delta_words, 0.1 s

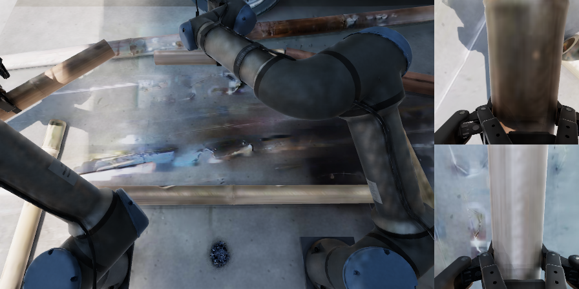R 10 734 691, 0 100 0, -2 0 100, 52. L -759 729 462, 0 100 0, 66 0 -75, 67. Camera 848, 0 92 38, 100 0 0

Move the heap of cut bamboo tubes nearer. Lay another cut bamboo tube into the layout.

R near 1 tipaway 0 close 40 L right 0 close 40
